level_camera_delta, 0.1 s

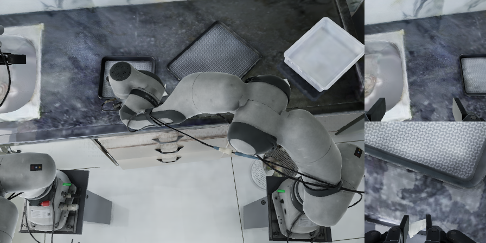R -186 1266 473, -2 100 2, 95 1 32, 26. L -525 920 513, 3 87 49, 100 0 -5, 89. Camera 1326, 1 95 32, 100 -1 0

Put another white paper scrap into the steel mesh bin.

R513497492497500497474
